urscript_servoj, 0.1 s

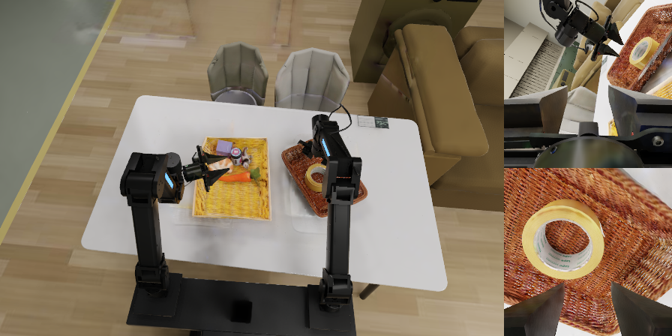R joints 2 147 123 -55 7 33, 523 -245 133, 13 -9 -99, 51 86 -2, 45. L joints 1 122 42 75 67 -112, 398 99 275, 41 -91 -9, -49 -14 -86, 45. Camera -128 -25 1186, 49 3 -87, 7 -100 1
servoj([0.0376, 2.5674, 2.1507, -0.9574, 0.1192, 0.5686]) # right
rq_move(135) # right
servoj([0.0193, 2.1235, 0.7300, 1.3033, 1.1668, -1.9613]) # left
rq_move(135) # left

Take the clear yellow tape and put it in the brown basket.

servoj([0.0392, 2.5644, 2.1558, -0.9602, 0.1213, 0.5704]) # right
rq_move(132) # right
rq_move(134) # left
